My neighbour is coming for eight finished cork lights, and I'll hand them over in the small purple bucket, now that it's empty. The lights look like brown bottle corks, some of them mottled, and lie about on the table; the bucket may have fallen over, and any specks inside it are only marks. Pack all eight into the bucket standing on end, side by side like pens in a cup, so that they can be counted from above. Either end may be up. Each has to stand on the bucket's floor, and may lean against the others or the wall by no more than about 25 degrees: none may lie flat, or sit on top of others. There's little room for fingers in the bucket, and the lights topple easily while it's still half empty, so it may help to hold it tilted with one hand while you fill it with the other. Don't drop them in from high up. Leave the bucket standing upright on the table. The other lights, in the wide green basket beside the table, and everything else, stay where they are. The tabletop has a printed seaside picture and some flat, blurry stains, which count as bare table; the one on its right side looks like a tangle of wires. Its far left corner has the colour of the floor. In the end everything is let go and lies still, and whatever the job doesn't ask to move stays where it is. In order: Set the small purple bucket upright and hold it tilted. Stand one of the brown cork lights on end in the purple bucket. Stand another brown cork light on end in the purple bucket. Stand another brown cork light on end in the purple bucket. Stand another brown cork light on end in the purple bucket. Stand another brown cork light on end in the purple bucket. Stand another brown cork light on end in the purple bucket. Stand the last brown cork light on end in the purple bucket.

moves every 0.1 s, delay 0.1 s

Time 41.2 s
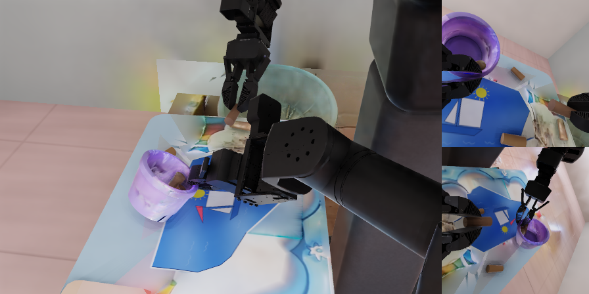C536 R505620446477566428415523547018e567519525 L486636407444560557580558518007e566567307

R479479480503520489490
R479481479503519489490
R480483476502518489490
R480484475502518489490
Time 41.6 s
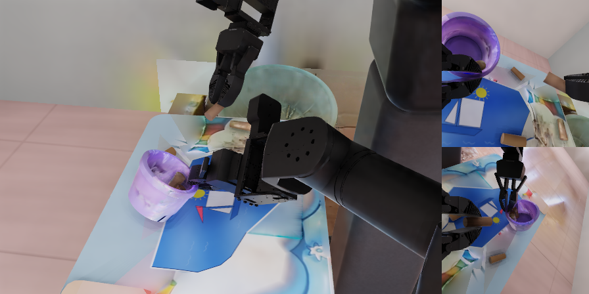C536 R496613440469575441440532573018e563518525 L486636407444560557580558518007e566567307

R482488473502518487490
R483490471501518487490
R484494471501518486490
R485497471501518485490
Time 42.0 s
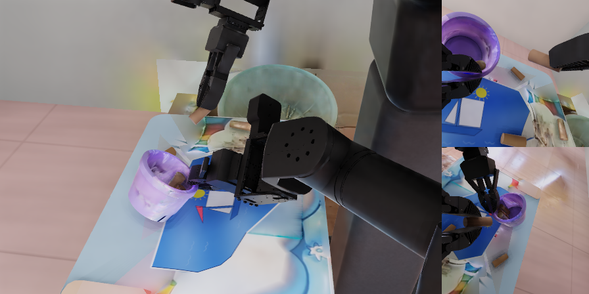C536 R490610429470583453471539587018e553524520 L486636407444560557580558518007e566567307

R486500468500517485490e473527475
R488502465499517484490e475529472
R492508462498517483490
R493511460497517483490
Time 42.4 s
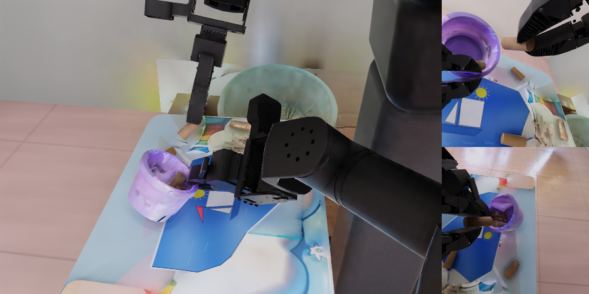C536 R486610416480589460505541591018e541534510 L486636407444560557580558518007e566567307

R496512464497514485490
R497511468497511487490
R497509477498508491490
R498506484499506494490
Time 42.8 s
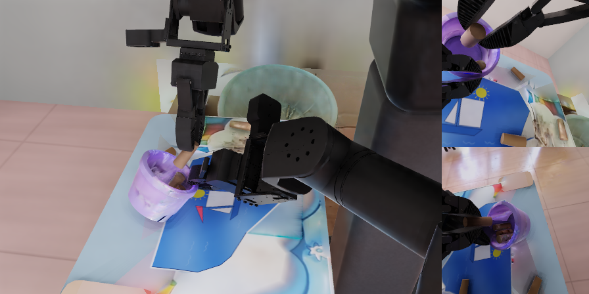C536 R484615403491591460531541586018e534542498 L486636407444560557580558518007e566567307

R499502492500503497490
R499500496
hold
hold
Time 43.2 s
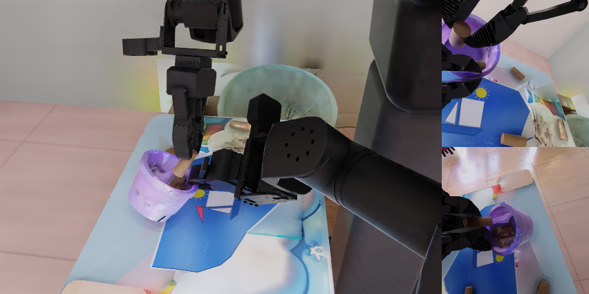C536 R484616400493591460536540585018e533544495 L486636407444560557580558518007e566567307

R500499498
R500499498
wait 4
R497503500498503499490
R495506501496506498490
R491518501497506497490
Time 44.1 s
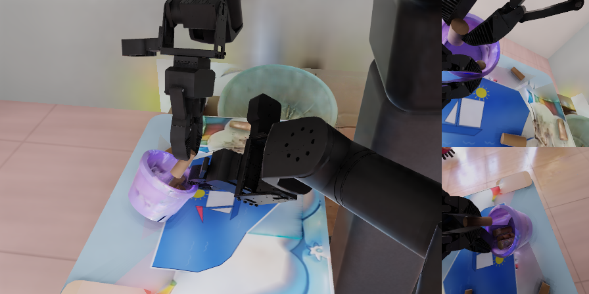C536 R483616399492591459537541584018e533545495 L486636407444560557580558518007e566567307

R486528500498505498490
R487527498499503499490
R492524498
R495520497
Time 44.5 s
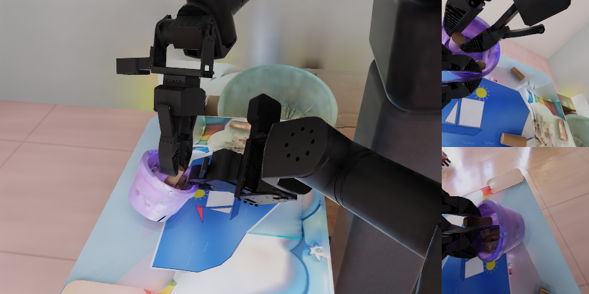C536 R478625398491589456544543579018e532547491 L486636407444560557580558518007e566567307

R497518497
R498515497
R499514496
R501510498501500500514
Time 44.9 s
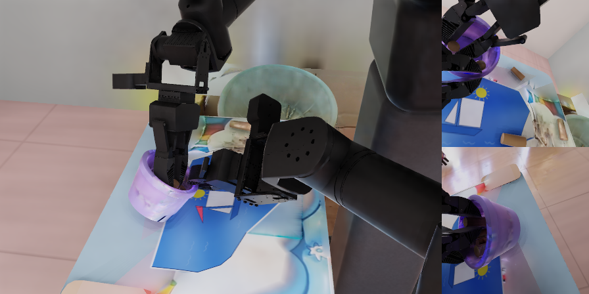C536 R476632396491589456544543579018e531549487 L486636407443560557579558518007e566567307

R502505500500500500507
R502502500500500499505
hold
hold
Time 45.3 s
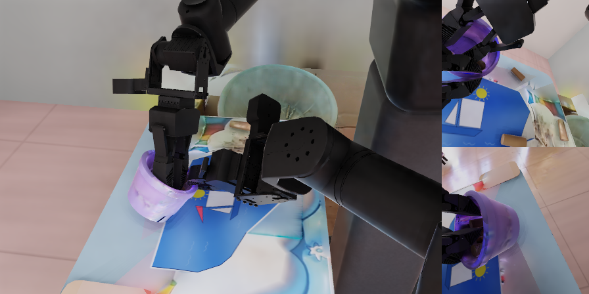C536 R476633396491590456544543579022e531549486 L485636407443560557579558518007e566567307

hold
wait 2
R503492502
R505483505
R507474508500499501500
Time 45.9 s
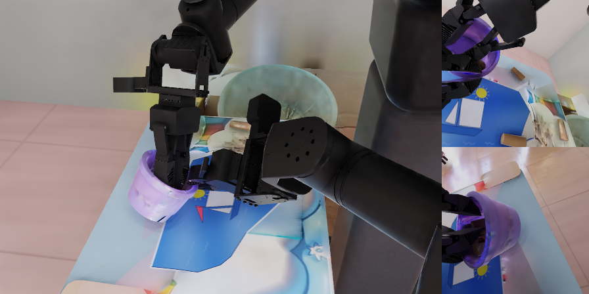C536 R477632397492590457544542579023e531549487 L486636407443560557579558518007e566567307

R509469510500499502500
R506470520499493509500
R502474530498486515500
R499479539499485517507
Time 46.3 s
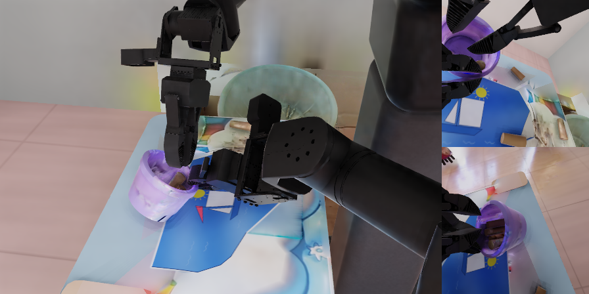C536 R480620402488588454533547582023e535544497 L486636407444560557580558518007e566567307

R500481538499484518507
R504486535499483519509
R506489533499484519506
R510494530499484518507
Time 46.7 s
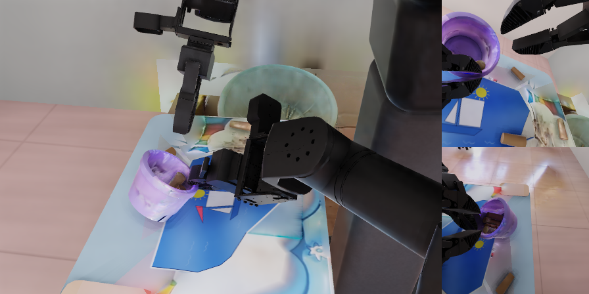C536 R480614415478583448503553585030e542535510 L486636407444560557580558518007e566567307

R511497528499483518505
R515501525499483517507
R516503524499484517505
R518508521498484518500
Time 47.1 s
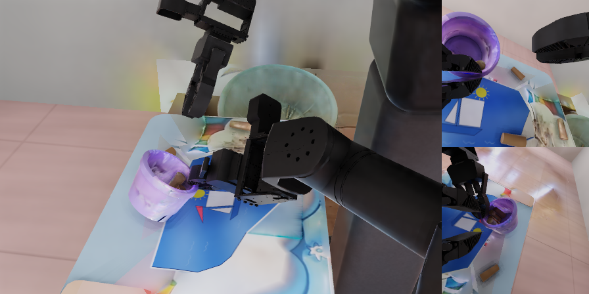C536 R485612427470573438462550578038e553527519 L486636407444560557580558518007e566567307

R521512520498484518500
R525516518499484517500
R524518518499484517500
R527523516499484517500
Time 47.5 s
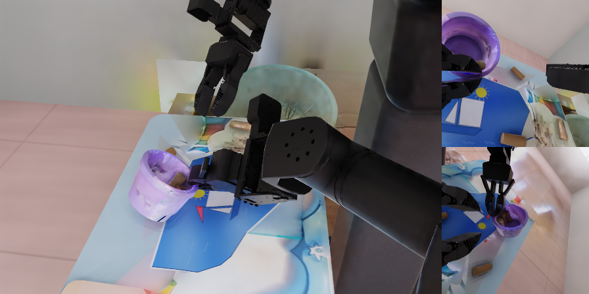C536 R492616433468563429435539565039e562525522 L486636407444560557580558518007e566567307

R529527516499484517500
R533532512499484516500
R533535509499484517500
R531533507499486514500
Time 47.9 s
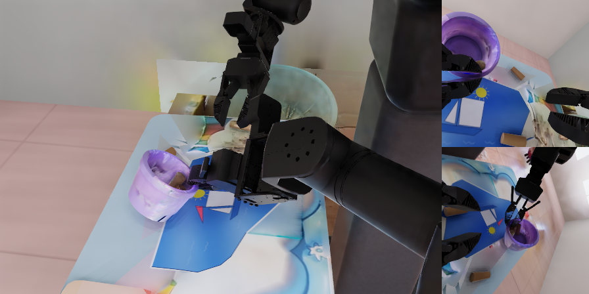C536 R505626438472551419410516541039e566531520 L486636407444560557580558518007e566567307

R527531507500489512500
R518522505500492509500
R513516505500495506500
R506508504501497503500
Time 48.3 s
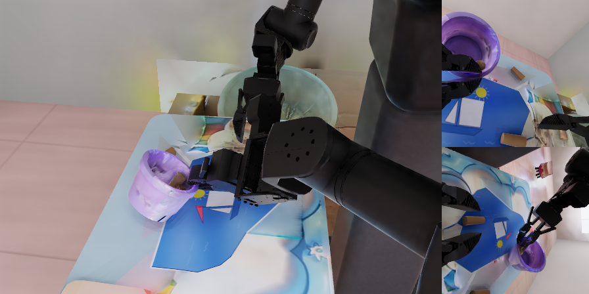C536 R514636439477546414404503527039e565541514 L486636407444560557580558518007e566567307

R502503503
R499499501
R499498501e504501500
R499499502e504501500
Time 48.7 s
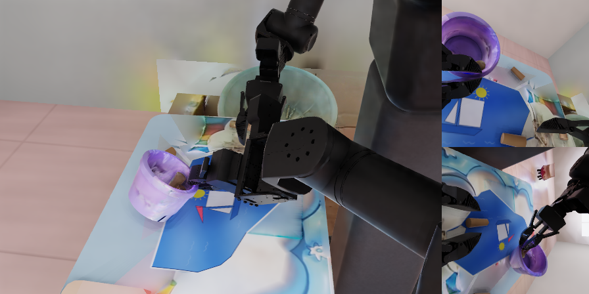C536 R516638439478546414403500525039e565542513 L486636407444560557580558518007e566567307

R499499502
hold
hold
hold
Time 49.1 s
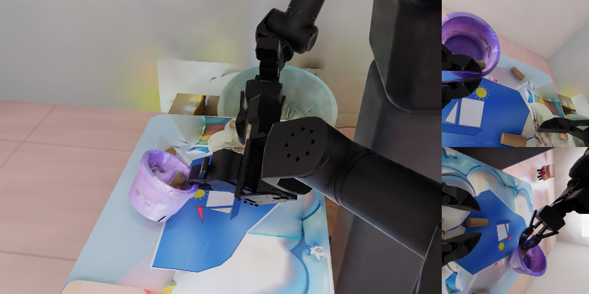C536 R515638439478546414403500525039e566543513 L486636407444560557580558518007e566567307

hold
hold
hold
R499506496
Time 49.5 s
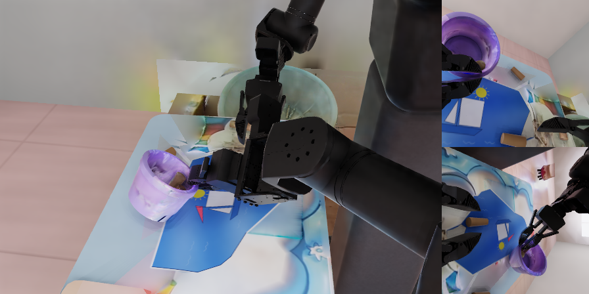C536 R515638440478546414403500525039e566543513 L486636407444560557580558518007e566567307

R498512492
R497514488
R497515489
R497514490499501501494
